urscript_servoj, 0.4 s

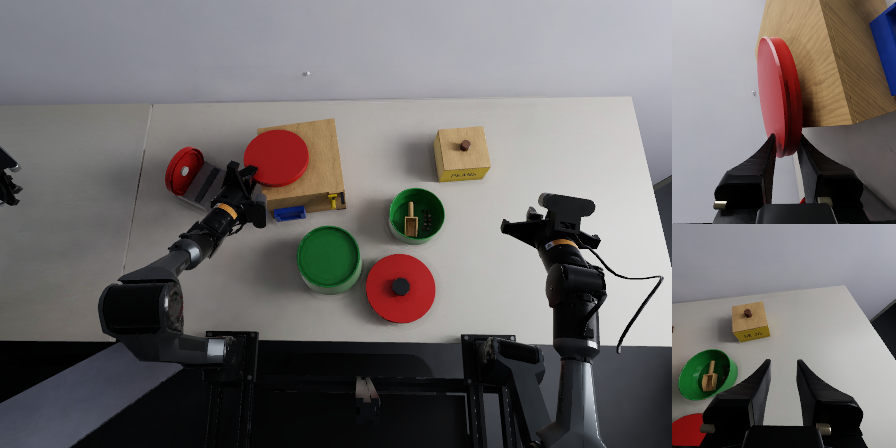R joints -12 51 -39 1 35 -1, 263 -352 260, 73 -14 -67, -19 -98 0, 28. L joints 2 94 -31 38 -35 67, 399 249 158, 84 -32 -44, -42 14 -90, 22. Camera -1 1 1031, 30 5 -95, 1 -100 -5
servoj([-0.2021, 0.8918, -0.6805, 0.0121, 0.6081, -0.0156]) # right
rq_move(184) # right
servoj([0.0396, 1.6469, -0.5448, 0.6547, -0.6146, 1.1713]) # left
rq_move(198) # left

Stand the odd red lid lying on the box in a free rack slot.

servoj([-0.1264, 1.1789, -0.8695, 0.0059, 0.5908, -0.0111]) # right
rq_move(162) # right
servoj([0.0394, 1.4888, -0.6426, 0.9472, -0.4636, 0.8449]) # left
rq_move(255) # left
